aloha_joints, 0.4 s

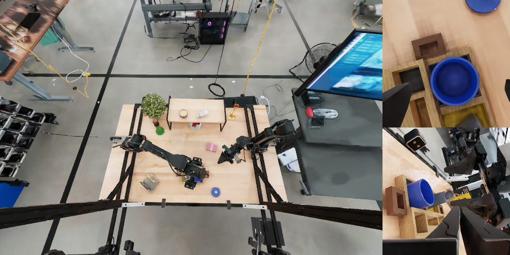R joints 7 86 5 75 -32 -71, -121 -159 129, -61 78 -13, 23 33 92, 0. L joints -22 126 106 -46 -3 -5, -200 -25 101, -12 -40 -91, -96 30 0, 78. Camera -302 11 1037, 42 1 -91, 1 -100 0
[-0.377, 2.196, 1.856, -0.797, -0.044, -0.080, 0.98, 0.116, 1.506, 0.080, 1.309, -0.564, -1.231, 0.00]

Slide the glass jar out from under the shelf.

[-0.344, 2.205, 1.778, -0.634, -0.177, -0.119, 1.00, 0.116, 1.506, 0.080, 1.309, -0.564, -1.231, 0.00]
